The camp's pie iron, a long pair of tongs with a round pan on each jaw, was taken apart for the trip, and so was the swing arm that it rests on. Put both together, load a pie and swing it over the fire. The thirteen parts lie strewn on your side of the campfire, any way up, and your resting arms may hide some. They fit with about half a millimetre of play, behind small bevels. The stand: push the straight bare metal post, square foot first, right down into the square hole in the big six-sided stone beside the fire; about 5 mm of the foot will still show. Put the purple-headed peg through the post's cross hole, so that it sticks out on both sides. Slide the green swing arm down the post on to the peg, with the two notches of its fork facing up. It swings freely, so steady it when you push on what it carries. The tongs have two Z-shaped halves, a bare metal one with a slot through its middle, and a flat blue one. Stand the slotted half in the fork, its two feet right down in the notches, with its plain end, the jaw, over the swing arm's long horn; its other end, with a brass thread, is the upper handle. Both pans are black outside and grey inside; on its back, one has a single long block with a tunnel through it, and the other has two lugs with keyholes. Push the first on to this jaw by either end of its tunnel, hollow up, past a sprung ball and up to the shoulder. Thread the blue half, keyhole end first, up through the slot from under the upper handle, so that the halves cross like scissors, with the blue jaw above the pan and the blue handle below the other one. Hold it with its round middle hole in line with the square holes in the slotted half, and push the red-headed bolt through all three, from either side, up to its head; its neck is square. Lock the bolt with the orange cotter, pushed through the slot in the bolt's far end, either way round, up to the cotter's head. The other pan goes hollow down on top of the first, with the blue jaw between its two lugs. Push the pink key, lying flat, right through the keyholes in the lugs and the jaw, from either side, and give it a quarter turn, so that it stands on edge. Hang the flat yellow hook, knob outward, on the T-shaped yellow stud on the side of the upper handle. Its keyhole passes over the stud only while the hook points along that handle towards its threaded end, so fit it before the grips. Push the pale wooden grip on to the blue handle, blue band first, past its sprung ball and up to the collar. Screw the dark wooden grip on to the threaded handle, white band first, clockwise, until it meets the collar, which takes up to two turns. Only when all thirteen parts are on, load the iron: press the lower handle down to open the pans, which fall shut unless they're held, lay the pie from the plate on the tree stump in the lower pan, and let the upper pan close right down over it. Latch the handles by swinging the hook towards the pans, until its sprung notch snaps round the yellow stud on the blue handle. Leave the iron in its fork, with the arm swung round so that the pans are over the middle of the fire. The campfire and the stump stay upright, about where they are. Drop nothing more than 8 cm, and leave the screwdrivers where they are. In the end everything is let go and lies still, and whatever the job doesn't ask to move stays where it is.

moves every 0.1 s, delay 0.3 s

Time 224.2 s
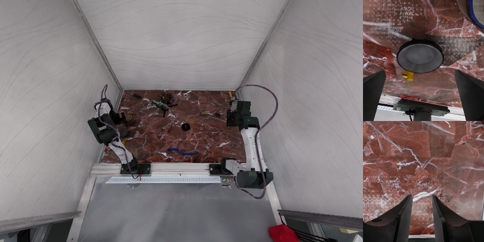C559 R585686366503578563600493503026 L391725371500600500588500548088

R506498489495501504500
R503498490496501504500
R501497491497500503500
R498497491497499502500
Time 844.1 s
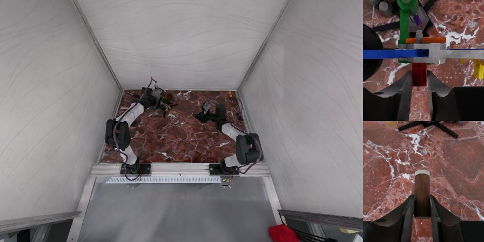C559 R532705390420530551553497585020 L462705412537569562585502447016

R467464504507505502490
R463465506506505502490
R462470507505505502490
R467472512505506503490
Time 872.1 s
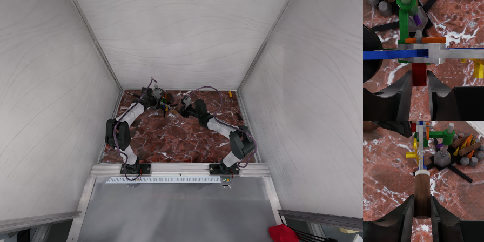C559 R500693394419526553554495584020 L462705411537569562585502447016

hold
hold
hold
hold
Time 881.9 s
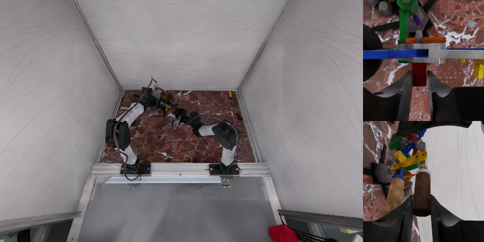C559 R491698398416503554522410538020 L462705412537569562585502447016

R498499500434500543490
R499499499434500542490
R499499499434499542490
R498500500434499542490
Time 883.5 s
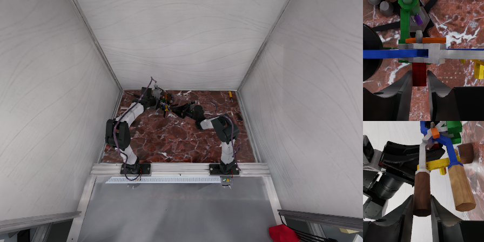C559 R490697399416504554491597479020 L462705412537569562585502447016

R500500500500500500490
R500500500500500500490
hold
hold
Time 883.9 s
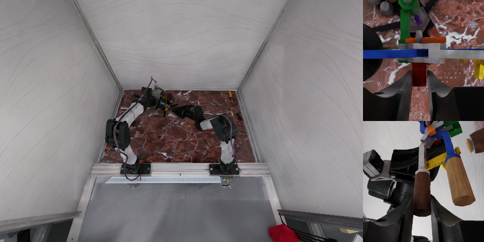C559 R490697399416504554480590462020 L462705412537569562585502447016

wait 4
R500500500501500500519
R500500500501500500519
R500500500501500500518
hold
hold
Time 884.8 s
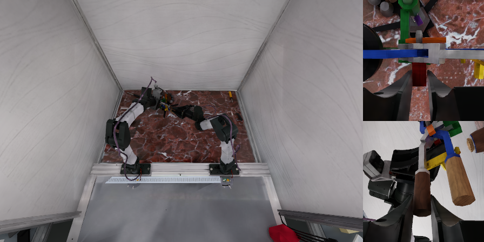C559 R490697399416504554480590461028 L462705412537569562585502447016

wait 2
R501500499
R502500498502502501500
R502499497521501489500
R502499498539501476500
R501496499556499466500
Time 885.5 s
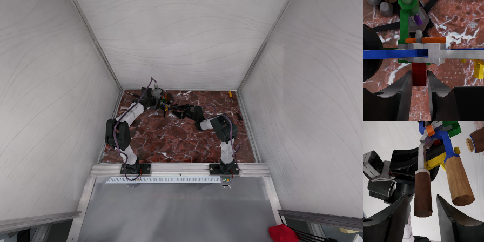C559 R490697399416504554480590461038 L462705412537569562585502447016

R502493500564499460500
R502492502568499457500
R502490503570499455500
R501488503572499455500
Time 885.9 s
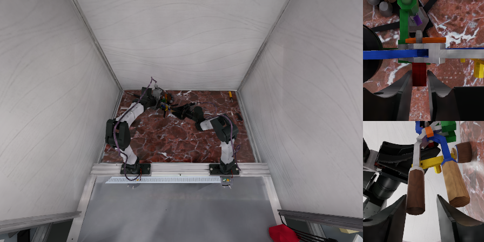C559 R490700398416504554499600491038 L462705412537569562585502447016

R500488504573499454500
R501488506573499454500
R503489506573499454500
R505490508572500454500
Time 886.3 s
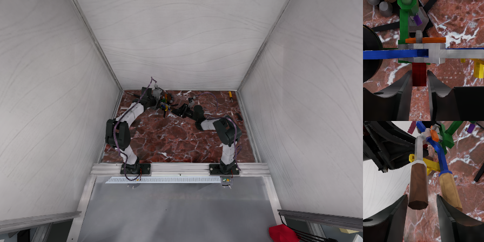C559 R490700397416504554537578551038 L462705412537569562585502447016

R507490508572501455500
R507491505572500454500
R507492503571500454500
R506490503572499455500
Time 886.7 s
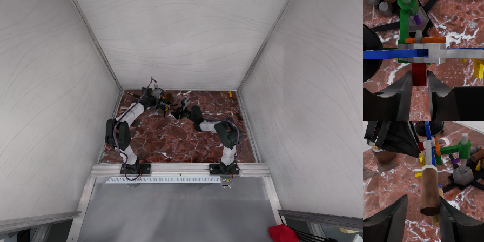C559 R489699398416503554554500584038 L462705412537569562585502447016

R504487502572498455500
R502486501572497456500
R501488501572498456500
R502492502572498456500
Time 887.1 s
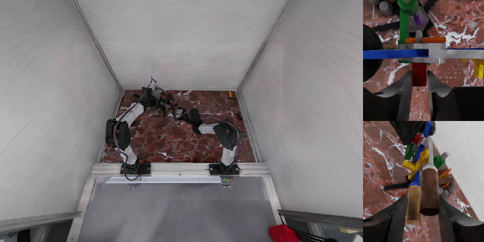C559 R490701398416505555540437567038 L462705412537569562585502447016

R502497502571499455500
R502497501552500467500
R501494501534500480500
R502493501518500491500
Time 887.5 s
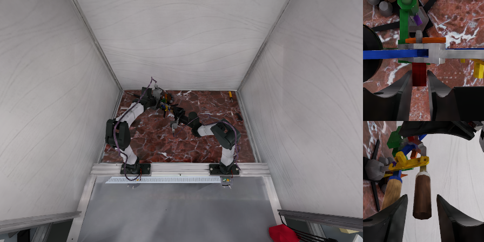C559 R490699398416505554496400502038 L462705412537569562585502447016

R502495501509500496500
R502499502504501499500
R503500502
R502501502
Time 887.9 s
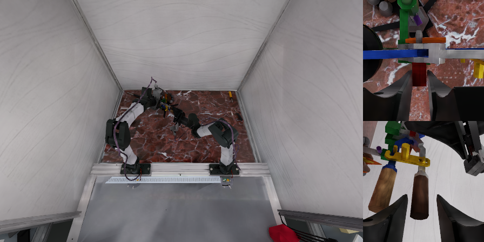C559 R490697398416504554480405475038 L462705412537569562585502447016

R502502502
R502503502
R502503501
R502502501
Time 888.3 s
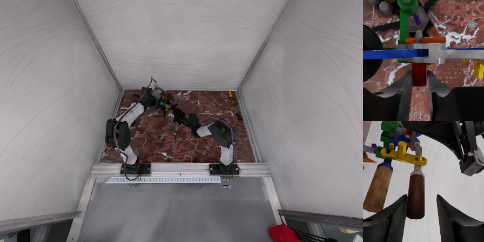C559 R490696398416502554479406472038 L462705412537569562585502447016

hold
hold
hold
R500501500499500500462
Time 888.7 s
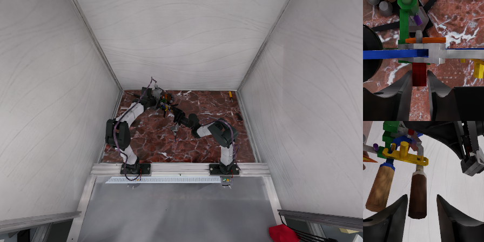C559 R490697398416503555479406472038 L462705412537569562585502447016

R500501500499500500462
R500500500500499500476
R499498500500499500480
R499498499500499500480
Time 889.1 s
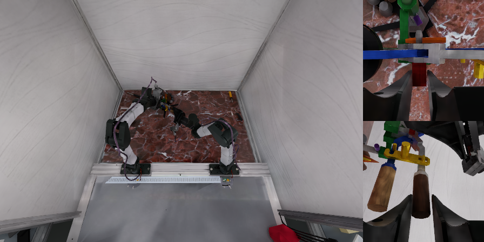C559 R490698398416503555479406473023 L462705412537569562585502447016

R499498499500499500480
R499498499
R499498499
R499498499
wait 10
R500499500483500512490
R498498501466501523490
R497499502450501533490
R496499504442502539490
R495499505438502541490
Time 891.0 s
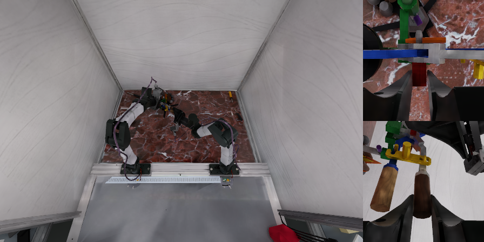C559 R490698398416504554482404479021 L462705412537569562585502447016

R495500506435503543490
R496501504434502543490
R495501502433501544490
R496502500445501536490
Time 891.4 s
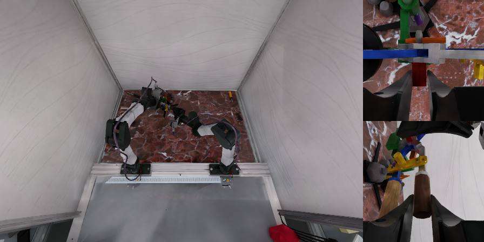C559 R490697399416503554515406529021 L462705412537569562585502447016

R496502499457501528490
R497502499467501521490
R498502499472500518490
R497501500474500516490
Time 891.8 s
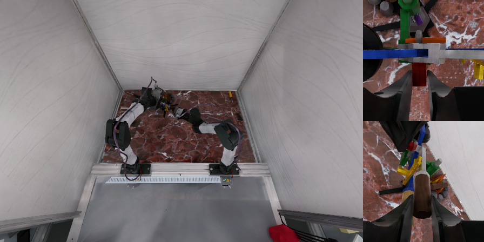C559 R490697399416502555545447572021 L462705412537569562585503447016

R496502499476499515490
R495501500476499515490
R495501500477499515490
R493502501477499515490
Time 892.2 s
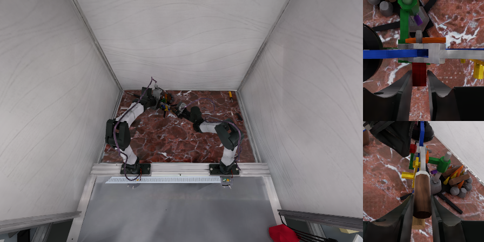C559 R490697399417502555553476581021 L462705412537569562585502447016

R492502501478499515490
R491502503478499515490
R490502504479499515490
R489502505479499515490
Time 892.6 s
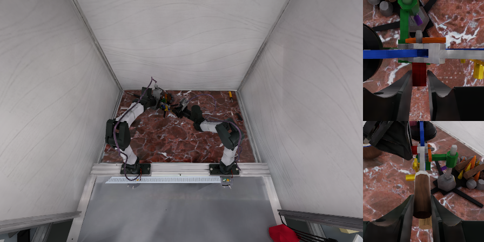C559 R490697399417503556556502583021 L462705412537569562585502447016

R490502505479499515490
R491502504479500515490
R492502504480500515490
R493502503480500515490
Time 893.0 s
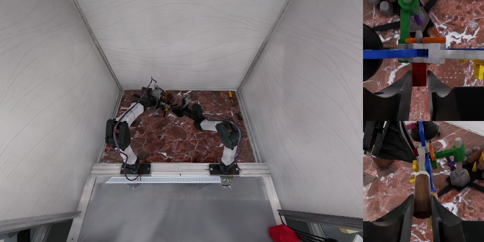C559 R490697400417504556555526579021 L462705412537569562585502447016

R493502503480500515490
R493502503480499516490
R493502503480499516490
R492502503481499516490
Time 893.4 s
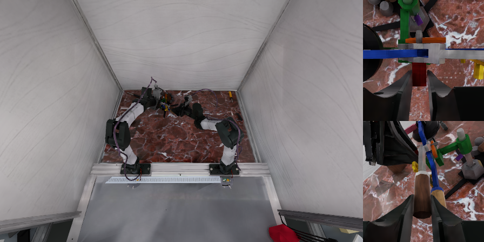C559 R490697400417505556551549571021 L462705412537569562585502447016

R492501503481499516490
R492501503481499515490
R492501503481499515490
R492501503481500515490
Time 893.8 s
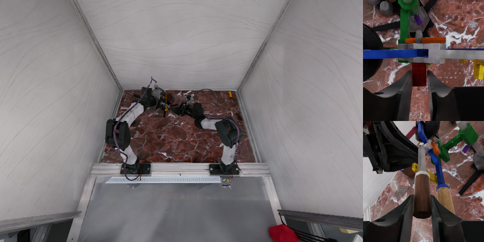C559 R490697400417505556543569558021 L462705412537569562585502447016

R492501503481500516490
R492501503481500516490
R492501503481500516490
R492501503481500516490
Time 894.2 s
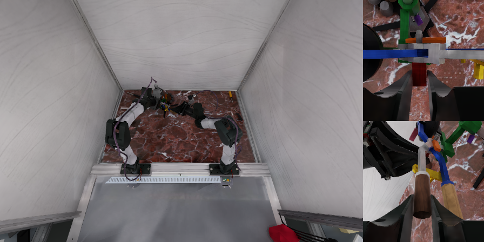C559 R490697400417505556534584542021 L462705412537569562585502447016

R492501502481500516490
R493501502481500516490
R493501502481500516490
R493500502482501516490
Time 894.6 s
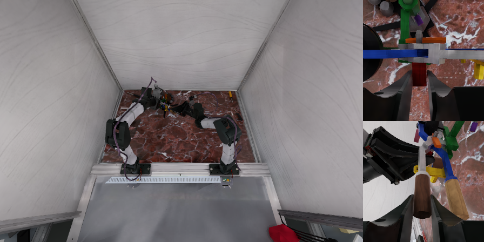C559 R490697400417506555522595524021 L462705412537569562585503447016

R494500502482501516490
R494500501482501516490
R495501500482501516490
R495501500482501517490
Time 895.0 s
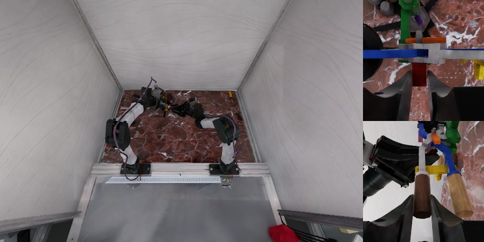C559 R490697400417506555510599503021 L462705412537569562585503447016

R495500500481501517490
R495500500487501513490
R495500500493501509490
R493500501499501505490
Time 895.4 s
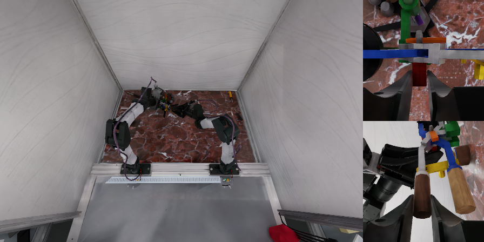C559 R490697400416506554497599483021 L462705412537569562585503447016

R492500502501501504490
R500500500500500500490
hold
hold
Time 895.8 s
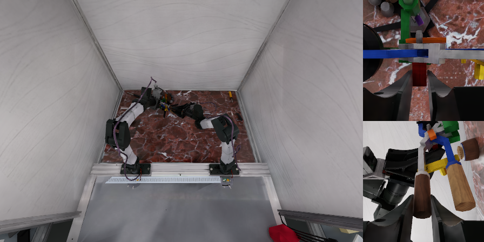C559 R490697400416507554490596473021 L462705412537569563585503447016

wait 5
R502499499
R504499497501500500490
R506498494501499501490
R508497493
R500500500500500500490
R500500500 L498501500
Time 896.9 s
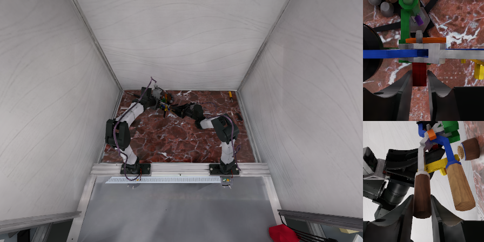C559 R490697400416507554489595472021 L462705412537569563585502447016

L498500500
L498501501
R500499501500500500516 L498501501
R500499501500500500516 L498501500
R500499500500500500515 L498501500
R501497501 L498500501
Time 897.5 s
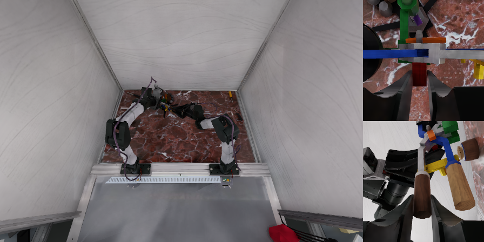C559 R490697400417507555489595472021 L462705412537569562585502448016

R500496501 L498500500
R500496501
R500496501
R500496501
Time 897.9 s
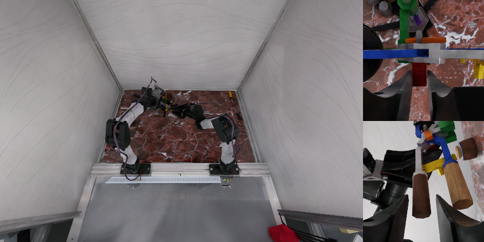C559 R490698400416508554490595471036 L462705412537569562585502447016

R500496501
R500496501
R500496501
R500496501
R500496500
R500497500
R500497500
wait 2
L502500499500501499516
L505499498499501497516
L505499498499501497515
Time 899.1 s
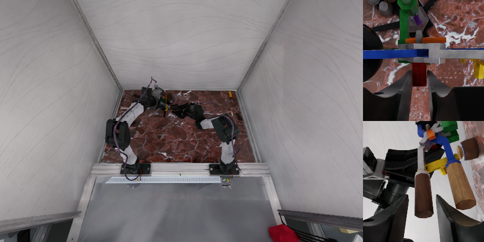C559 R490698400416507554490595472036 L462705412537569562585502447016

L504500496498501497500
L501502496497500499500
L499503496497500501500
L499503495
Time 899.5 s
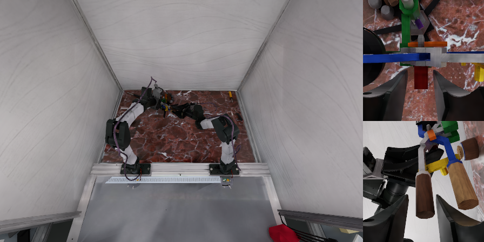C559 R490698400416507554490595472036 L462704413537567564585503447031

L499503496
L499503496
L499503496
L499503496
L498503496
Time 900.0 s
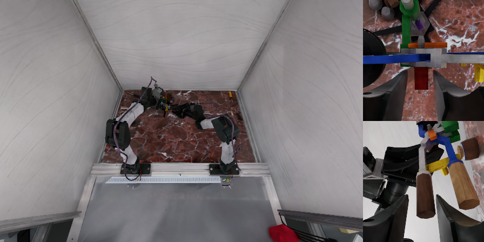C559 R490697400416507554489595472036 L462704413538567564585503447031

L499503496
L499503496
L500501497
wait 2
L500498502
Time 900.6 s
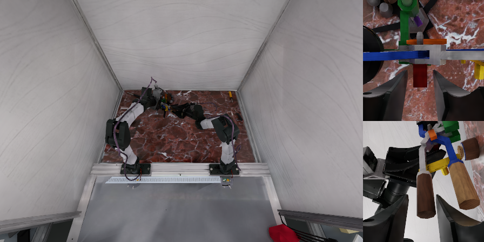C559 R490697400416507554489595472036 L462705412537569562585502447031

L500498503
L500499502
hold
hold
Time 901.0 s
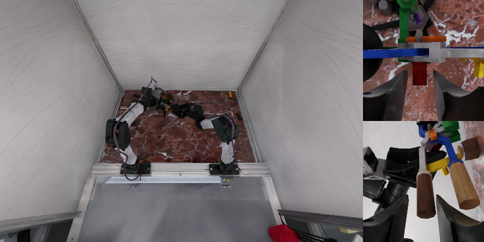C559 R490697400416507554489595472036 L462705411537570562585502447031

hold
R512499491500499500500 L495497490499500499500
R524498482501499501500 L490493480498501499500
R524499481 L491493479
R525501482499501500500 L488478480501501498500
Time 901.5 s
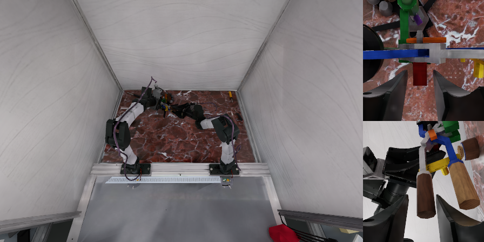C559 R490697400416507554489595472036 L462705411537569562585502447031

R520501486497504499500 L487465483504501498500
R517503487496504498500 L489466486504502498500
R515497481496505499464 L486461484504502497540
R514498477494506499464 L485456483505502497540
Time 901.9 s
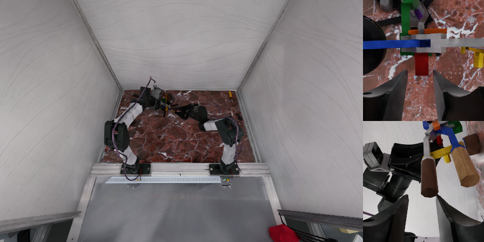C559 R496695395416506554489596473036 L460702409537570562585502448031

R514503474491507498477 L483454481505502497540
R518497468490511499500 L476444479508501496515
R519492461489513500500 L470437478510501494510
R521498460488514499500 L464459479511501493500
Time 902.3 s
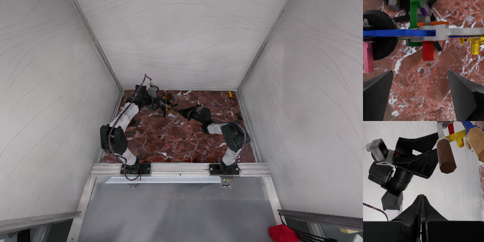C559 R501688389418503557486596476000 L456694406537568564586502448072

R523504467488515499500 L462483480512501493500
R524515476487516498500 L464507481512502493500
R517531488485513496500 L480516486508503495500
R518538488488513492500 L482516491510504495500
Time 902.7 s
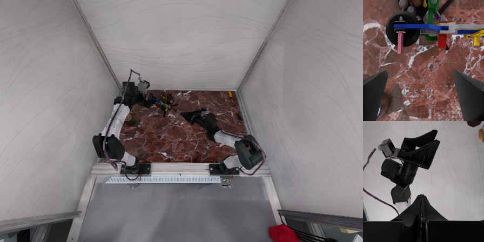C559 R508673374424497565478595479000 L443678403537558573588503453084

R521540486491514490500 L482512494514504495500
R521541483493514489500 L480511492515504495500
R516538490498512484500 L473512492515502495500
R509539501501511480500 L475511493517503495500
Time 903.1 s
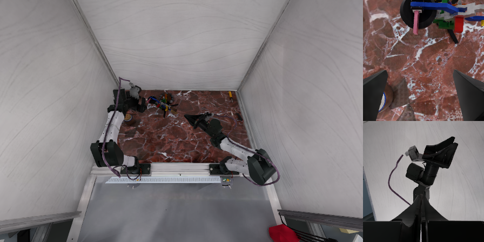C559 R513672369430498572474594478000 L435685399538554575589500454084

R504545507500509478500 L481509493516504496500
R499540509502507478500 L480514492515504496500
R496531510505506479500 L481513493515505496500
R493525511507506480500 L480516492515504496500
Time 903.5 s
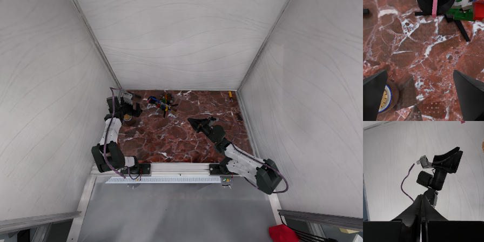C559 R517673364438499578478596484000 L425693396538546580591499458084

R493524511508505478500 L476520490514503495500
R494520510511505477500 L476523489514503493500
R496515509509505481500 L483518491511504494500
R496517509510505479500 L484517490512504494500
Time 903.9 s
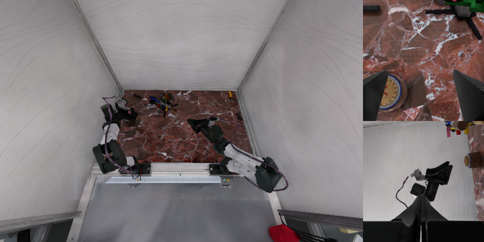C559 R516679366442504581495600492000 L415700394537534586592499460084

R496520509510505477500 L485513490513504495500
R496522510512505473500 L482516487513503494500
R497523510512505472500 L482519486511503494500
R498522510513505471500 L485511489512504496500
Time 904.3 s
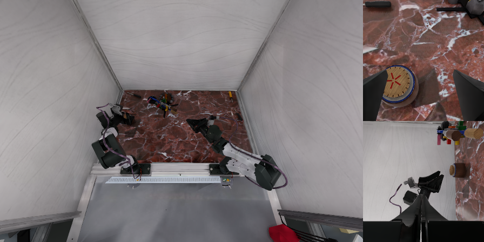C559 R516680367445504584511599503000 L407707392538524589592499462084

R499522510512505471500 L488504491512504498500
R499522510512505470500 L490501492511504499500
R500522510512506470500 L492502491510504499500
R500523510512506470500 L494506491507503499500
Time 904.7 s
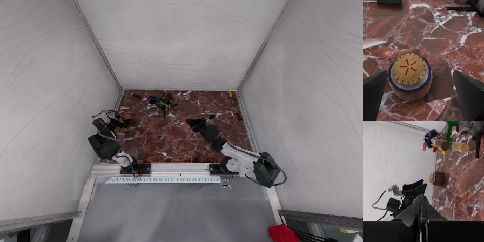C559 R515683368449505586531594513000 L399713390536516592593497464084

R502523509512505469500 L495510491505502498500
R503522509511505469500 L500507491503502498500
R503520509511505469500 L504505492502502498500
R503519509511505469500 L506502492
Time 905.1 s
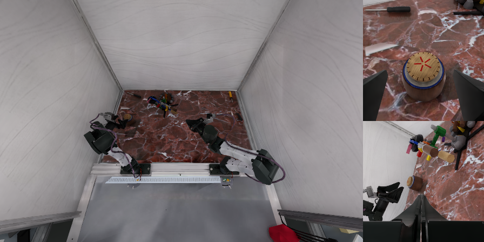C559 R515687370453507588553582522000 L393714390537508593593500463084

R503521508510505469500 L507503491500502498500
R505521508510505469500 L507506491498502497500
R505519507509505469500 L507507491498501496500
R506518507509505468500 L506507492498501496500
